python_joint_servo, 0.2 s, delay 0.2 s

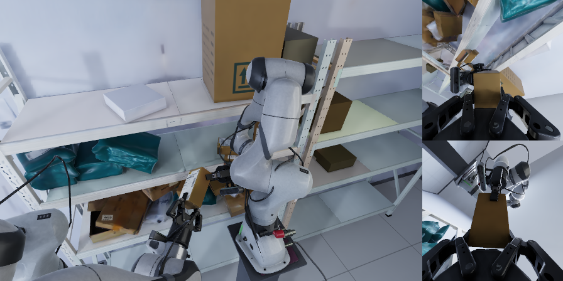R joints -33 26 14 -157 51 77 45, 172 -170 232, -30 89 34, -60 -45 66, 85. L joints 6 -43 -123 -147 84 114 53, 101 -120 216, 84 -52 18, 26 66 71, 58. Camera -445 -17 907, 76 -25 -61, -31 -95 0
right.servo_j([-0.583, 0.458, 0.241, -2.745, 0.893, 1.338, 0.793])
right.gripper.move(0.085)
left.servo_j([0.104, -0.754, -2.142, -2.573, 1.462, 1.994, 0.932])
left.gripper.move(0.058)

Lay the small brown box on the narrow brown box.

right.servo_j([-0.591, 0.629, 0.246, -2.668, 0.830, 1.288, 0.666])
right.gripper.move(0.045)
left.servo_j([0.082, -0.699, -2.108, -2.596, 1.520, 2.019, 1.077])
left.gripper.move(0.018)
